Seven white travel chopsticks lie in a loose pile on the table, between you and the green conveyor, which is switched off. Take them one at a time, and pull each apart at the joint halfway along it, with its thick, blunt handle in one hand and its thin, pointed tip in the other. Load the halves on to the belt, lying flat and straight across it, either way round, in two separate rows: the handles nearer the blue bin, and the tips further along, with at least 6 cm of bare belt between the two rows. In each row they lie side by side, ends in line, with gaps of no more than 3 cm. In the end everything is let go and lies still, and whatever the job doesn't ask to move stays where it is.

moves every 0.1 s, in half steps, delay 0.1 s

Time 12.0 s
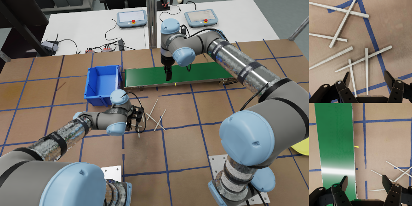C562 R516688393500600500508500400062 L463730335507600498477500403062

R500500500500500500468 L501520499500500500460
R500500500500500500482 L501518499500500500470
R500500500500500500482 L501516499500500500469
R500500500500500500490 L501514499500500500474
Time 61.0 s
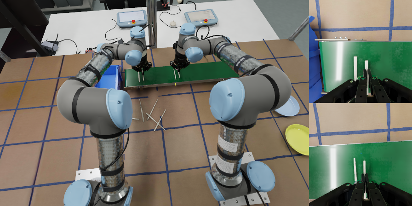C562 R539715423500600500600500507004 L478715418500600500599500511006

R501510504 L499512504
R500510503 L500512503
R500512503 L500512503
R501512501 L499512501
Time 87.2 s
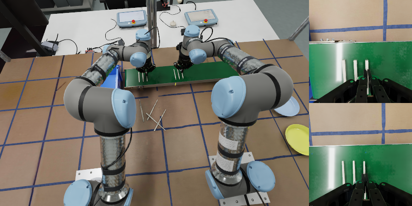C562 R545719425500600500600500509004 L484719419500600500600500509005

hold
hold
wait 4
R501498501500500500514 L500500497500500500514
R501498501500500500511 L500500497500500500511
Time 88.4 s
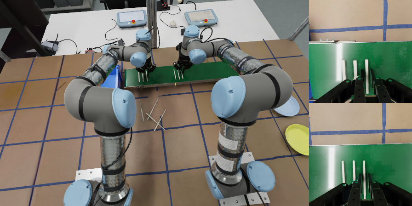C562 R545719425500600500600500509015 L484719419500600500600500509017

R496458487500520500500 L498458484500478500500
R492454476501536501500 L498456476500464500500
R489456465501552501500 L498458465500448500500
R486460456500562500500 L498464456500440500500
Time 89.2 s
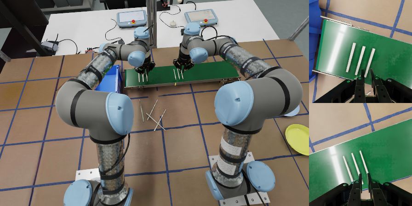C562 R543710418500600500596500472015 L483710412499600500589501545016

R485466449500570500500 L498468451500430500500
R485466449500570500500 L498468451501430499500
R485466449500570500500 L498468451501430499500
R485466449500570500500 L498470451501430499500
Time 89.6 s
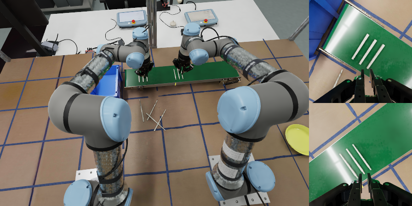C562 R541706412500600500584500445015 L483706406499600500573500569016

R485466449500570500500 L496470452500430500500
R485466449500570500500 L496470452500430500500
R486466451500570500500 L495468451500430500500
R486466451500570500500 L496468449500430500500
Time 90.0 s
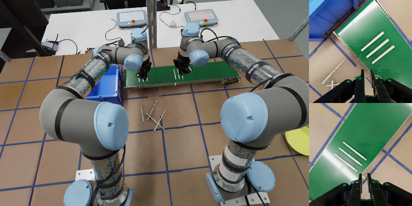C562 R540702407500600500567500426015 L482703401500600500553500585016

R486466451500570500500 L496468449499430499500
R485466449500570500500 L496468449499430499500
R485466449500570500500 L496470449499430499500
R485466449500570500500 L496470449500430500500
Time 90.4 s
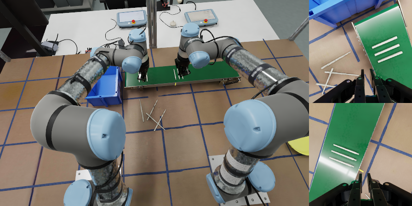C562 R538698401500600500539500408015 L482699394500600500522500597016

R486470456500562500500 L498474456500436500500
R488474461500554500500 L498476462500444500500
R491482472500538500500 L498484473500460500500
R494490480500524500500 L500490483500476500500
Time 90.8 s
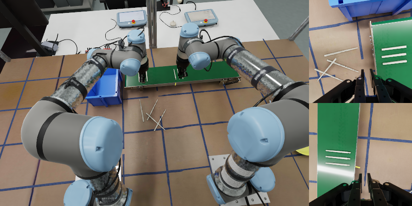C562 R536694396500600500515500401015 L481696389500600500497500600016

R497494489500514500500 L498494490500486500500
R498498493500506500500 L500498494500494500500
R499498496
hold
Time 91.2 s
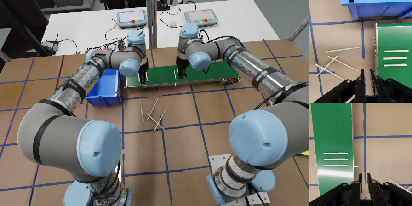C562 R536694395500600500510500400015 L481695388500600500491500600016

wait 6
L500504497500494500500
L500512494500488500500
L501520487500478500500
L500528480500468500500
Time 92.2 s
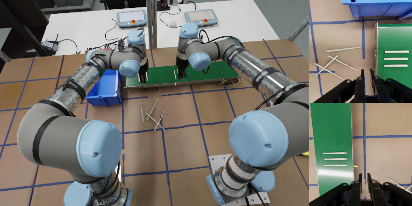C562 R536693394500600500510500400015 L481695387500600500489500599016

L499536475500458500500
L499542469499450501500
L499550463499442501500
L498554456499434501500
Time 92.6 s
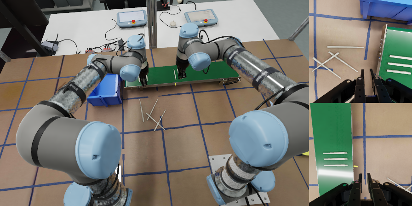C562 R536693394500600500510500400015 L481700384500600500471500596016

L498560451499428501500
L497564445500424500500
L497566439500420500500
L497568436500416500500
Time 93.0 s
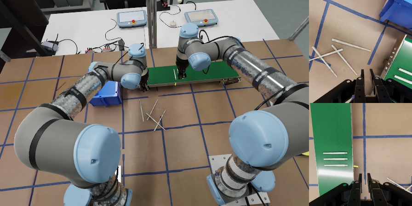C562 R536693394500600500510500400015 L481707378499600499444500583016

L496568432500414500500
L494568431500412500500
L493568427500412500500
L493566427500412500500
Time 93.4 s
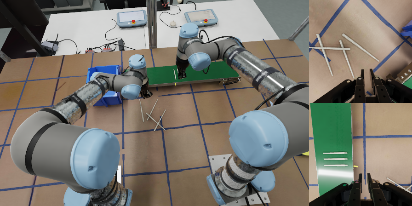C562 R536693394500600500510500400015 L480715371500600499421500561016

L491564425500414500500
L491560425500416500500
L491556428500420500500
L492552431500426500500
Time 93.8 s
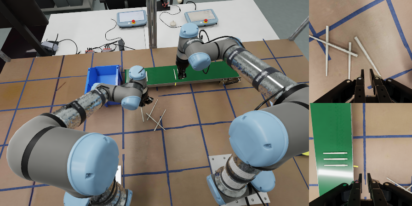C562 R536693394500600500510500400015 L479723361500600499403500526016

L492548434500430500500
L492542439500438500500
L493536446500444500500
L495530453500454500500
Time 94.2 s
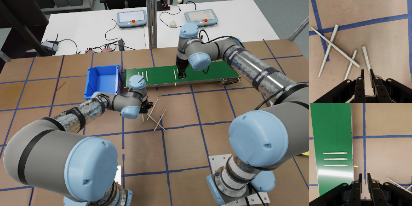C562 R536693394500600500510500400015 L478729354500600499400500498016

L495524462500462500500
L497518472500472500500
L498510482500482500500
L498506490500490500500
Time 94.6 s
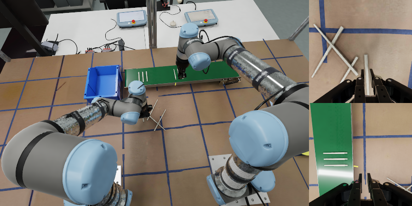C562 R536693394500600500510500400015 L478731349500600499401500483016

L500502494
hold
hold
hold
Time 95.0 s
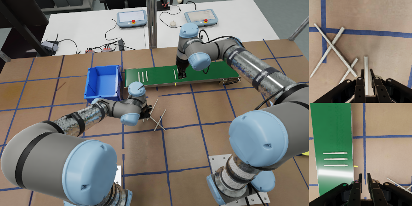C562 R536693394500600500510500400015 L478732349500600499402500481016

hold
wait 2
R500500500500500500507 L500506500
R500500500500500500507 L500510500
R500500500500500500507 L500516500
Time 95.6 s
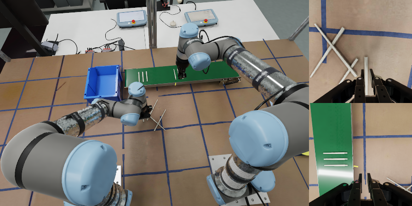C562 R536693394500600500510500400015 L478732349500600499402500481016

R500500500500500500507 L500518500
L500520500
L500518500
L499516499
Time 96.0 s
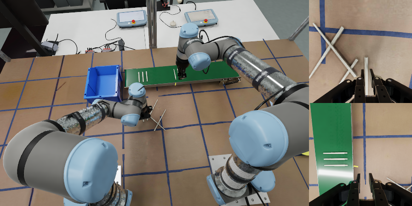C562 R536693394500600500510500400022 L478734349500600499402500481016

L499516499
L499514499
L500514500
L500512500
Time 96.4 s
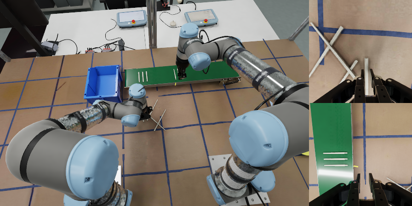C562 R536693394500600500510500400022 L478735349500600499402500481016

L500512500
L500512500
L499512499
L499510499
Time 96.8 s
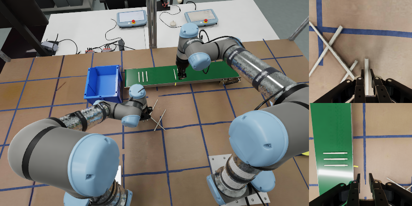C562 R536693394500600500510500400022 L478736349500600499402500481016

L499510499
L500510500
L499510501
L499512501
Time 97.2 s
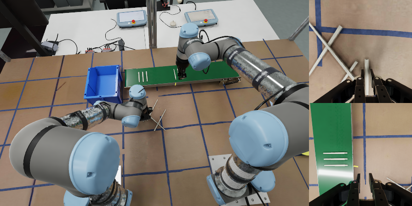C562 R536693394500600500510500400022 L478737349500600499402500481016

L500510500
L499508499
L499506499
L499504499
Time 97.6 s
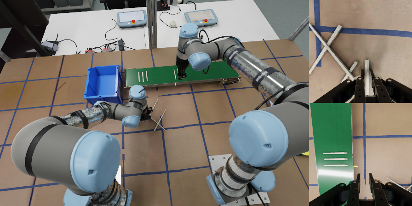C562 R536693394500600500510500400022 L478738349500600499402500481016

hold
hold
L499502501499500501484
L499502501499500501484
L499502501500500500484
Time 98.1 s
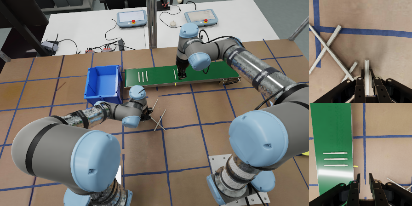C562 R536693394500600500510500400022 L478738348500600499402500481016

hold
L501500501500500500492
L501498501500500500493
L501476501500500500493
L503454503500502500493
L509446511500512500493
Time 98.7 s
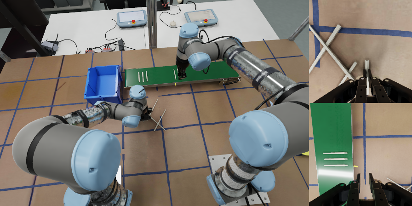C562 R536693394500600500510500400022 L478738349500600499402500481007

L517442519500522500493
L528444532500538500493
L536446543501550499493
L542446551501560499493
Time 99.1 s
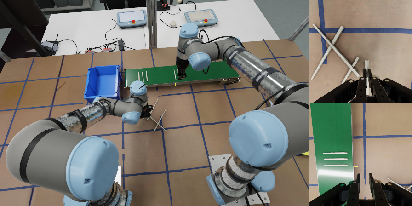C562 R536693394500600500510500400022 L480731352500600499400499491007

L546446556501566499493
L549448558500568500493
L549448558500570500493
L551448560500570500493
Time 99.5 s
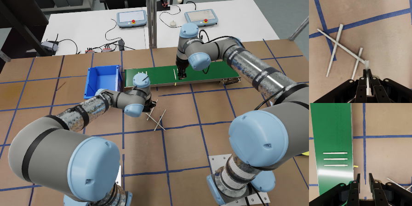C562 R536693394500600500510500400022 L485725359500600499402500518007

L551448560500570500493
L549448561501570499493
L549448561501570499493
L549448561501570499493
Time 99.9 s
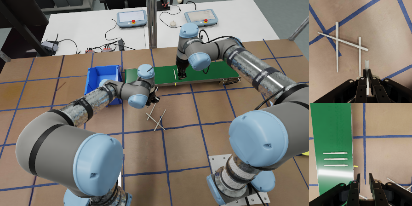C562 R536693394500600500510500400022 L490719365500600499409500542007

L551448560500570500493
L551448560500570500493
L551448560500570500493
L549448558500570500493
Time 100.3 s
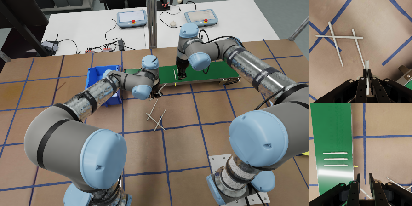C562 R536693394500600500510500400022 L497712374500600500428500569007

L549448558500570500493
L549448558500572500493
L551448560500572500493
L551448560500572500493
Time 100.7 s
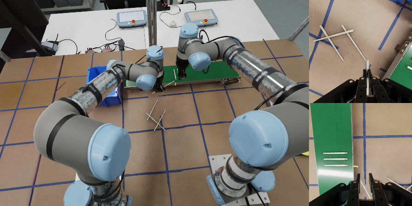C562 R536693394500600500510500400022 L502707380500600500448500585007

L551448560500570500493
L546450556500564500493
L542452549500558500493
L532444536500544500493
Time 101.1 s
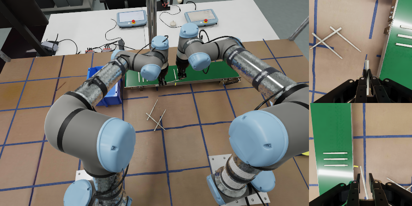C562 R536693394500600500510500400022 L508700388500600500477500597007

L523438525500532500493
L514450514500518500493
L509464505500510500493
L506480503
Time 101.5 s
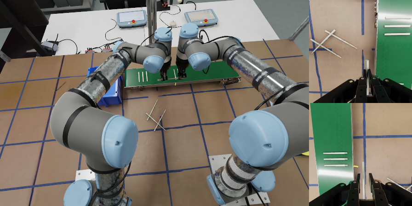C562 R536693394500600500510500400022 L510693391500600500490500599007

L503490500
L503494500
L503498497
hold
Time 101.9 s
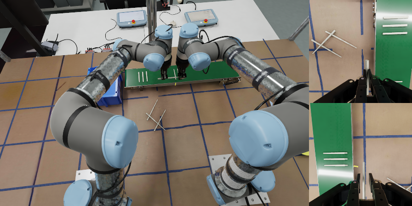C562 R536693394500600500510500400022 L511692392500600500490500600007

hold
hold
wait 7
R500500500500500500478
R500500500500500500478
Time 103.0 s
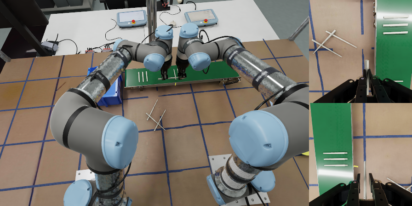C562 R536693394500600500510500400022 L511692391500600500491500600007

R500500500500500500478
hold
R500500500500500500489
R500500500500500500495
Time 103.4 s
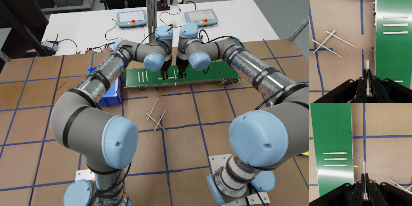C562 R536693394500600500510500400005 L511692391500600500491500600007

R503500500500500500495 L497500500
R504500501500500500495 L496500501
R507500501 L493500502
R507500501 L492500500
R508500500 L492500500
R508500500 L490500499
R508500500 L490500499
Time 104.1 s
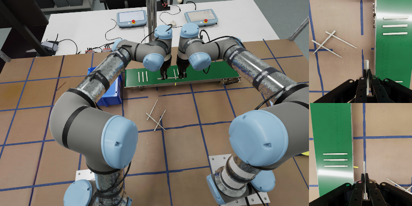C562 R537694394500600500510500400005 L510692391500600500491500600007

R508500500 L490500499
R508498500 L490500499
R510498501 L492500500
R509498503 L493500499
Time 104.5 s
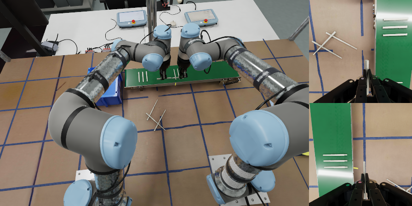C562 R538694394500600500510500400005 L509692391500600500491500600007

R507498501 L494500500
R504498501 L496500499
hold
hold
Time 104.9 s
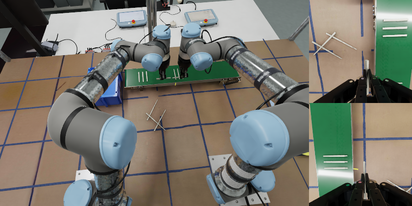C562 R539694395500600500510500400005 L508692391500600500491500600007

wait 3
R503506508500488500495 L495508509500514500493
R507514518500474500495 L489514517500526500493
R509516522500468500495 L488516521500532500493
R510522529500460500495 L485524527500540500493
R512524534500454500495 L484524531500546500493
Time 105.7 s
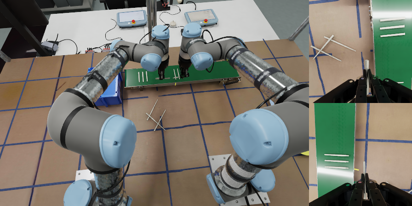C562 R539694396500600500518500402005 L507693392500600500499500600007

R511522532500456500495 L485524530500544500493
R512524534500454500495 L484526531500546500493
R512524534500452500495 L482526533500548500493
R511524532500456500495 L484524531500544500493
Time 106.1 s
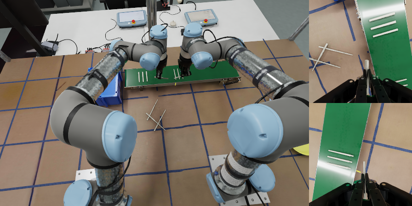C562 R541697400500600500536500407005 L505696396500600500517500598007

R512524534500454500495 L482526533500546500493
R513526535500452500495 L482526533500548500493
R511524532500456500495 L482524530500544500493
R512524534500454500495 L481526532500546500493
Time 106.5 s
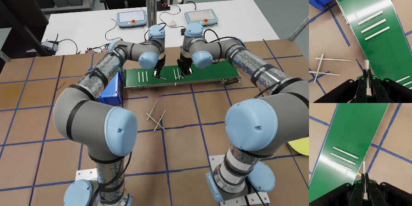C562 R543700404500600500555500417005 L503699400500600500538500592007

R513524535500452500495 L482526533500548500493
R512522534500456500495 L484526531499544501493
R512524534500454500495 L484526531499548501493
R513526535500452500495 L482528533499548501493
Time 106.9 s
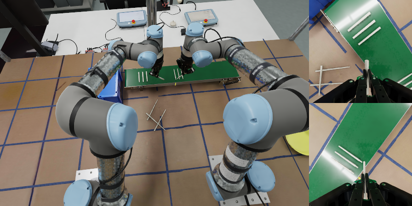C562 R544702407500600501568501427005 L501701403500600500553500585007

R511524532500456500495 L482526530499546501493
R512524534500454500495 L482526530500546500493
R513526535500452500495 L481528532500548500493
R512524534500456500495 L482524530500544500493
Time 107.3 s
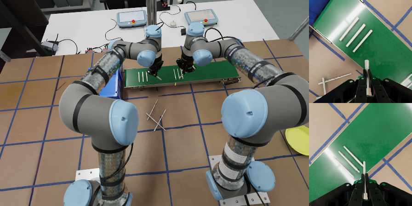C562 R546705411500600501582501443005 L498704407500600500570500571007

R512524534499454499495 L481526532500546500493
R513526535499452499495 L481526532500548500493
R511524532500456500495 L482526530500544500493
R513524532500454500495 L482526530500546500493
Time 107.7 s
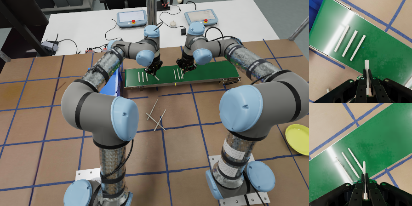C562 R547708415500600500591500458005 L496707410500600500581500558007

R512524531500454500495 L484526531500546500493
R511524532500456500495 L484526531500546500493
R511522532500456500495 L484524529500544500493
R510522529500460500495 L484522529500540500493
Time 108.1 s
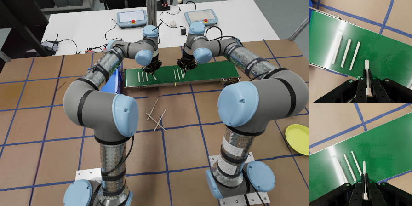C562 R548710419500600500597500476005 L494709414500600500591500542007

R509520528500462500495 L486522526499536501493
R509518525500466500495 L486520523499534501493
R506516520500474500495 L490516519499526501493
R506516517500478500495 L490516516499524501493
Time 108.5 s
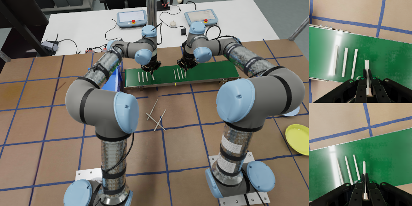C562 R550713422500600500600501493005 L492712417500600500597500525007

R505516515500480500495 L492516514500520500493
R506516514500482500495 L493516513500518500493
R506514514500482500495 L493516513500518500493
R504514513500484500495 L495516511500516500493
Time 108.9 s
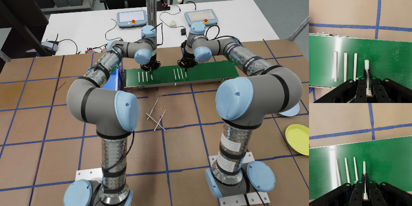C562 R550714423499600501600501500005 L491713418500600500598500518007

R504512513500486500495 L495514511500514500493
R502510510500488500495 L495512509500512500493
R502510507499492499495 L497512506500508500493
R500512506 L499512504
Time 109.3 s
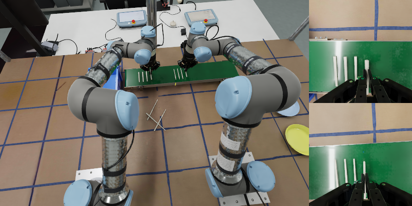C562 R551715425499600501600501507005 L491715419500600500599500511007

R500512503 L500512503
R501512501 L499514501
R500512500 L499514501
R499512501 L500514500
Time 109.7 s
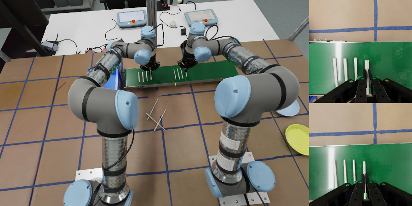C562 R551716425500600500600500508005 L491715420500600501599500510007

R499512501 L500514500
R499512501 L500514500
R500514500 L500514500
R500514500500498500495 L500514500
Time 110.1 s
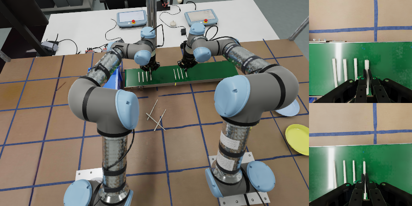C562 R551717425500600500600500508005 L491716420500600501599500510007

R500514500 L500514500497502500493
R500514500 L500514500
R500514500 L500514500
R500512500 L500512500
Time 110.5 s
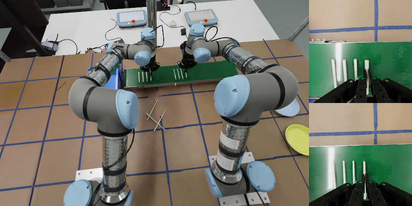C562 R551718426500600501600500509005 L490718420500600500600500510007

R499510499 L500508500
R499508499 L500506500
R499506499 L500506500
R499504499 L500504500
